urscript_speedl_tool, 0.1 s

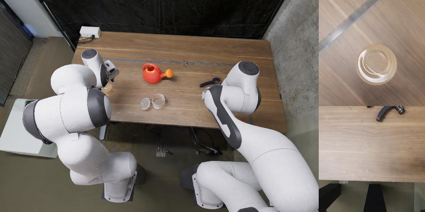R 292 792 352, -2 100 0, 100 2 -6, 78. L -319 944 532, -1 100 0, 75 0 66, 78. Camera 1100, 0 92 38, 100 0 0

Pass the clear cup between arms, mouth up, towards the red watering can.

speedl(in_tool([0.000, 0.000, 0.000, 0.00, 0.00, 0.00]), a=5) # right
rq_move(0) # right
speedl(in_tool([0.024, 0.004, 0.071, -0.03, -0.02, -0.06]), a=5) # left
rq_move(1) # left
